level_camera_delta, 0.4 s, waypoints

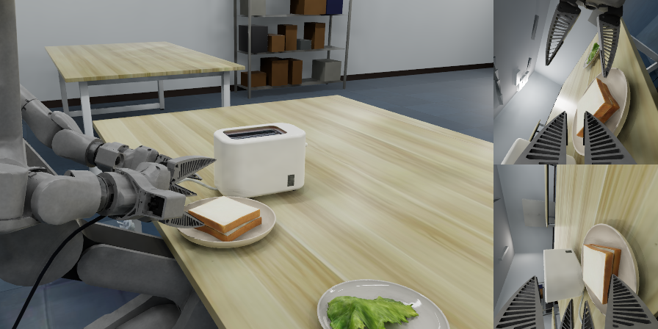R -85 370 853, 59 30 75, -18 95 -24, 119. L -120 399 957, 91 15 -39, -31 87 -39, 28. Camera 483, 0 34 94, 100 0 0

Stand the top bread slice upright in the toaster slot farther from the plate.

R504513517500506501500 L500500500500500500502
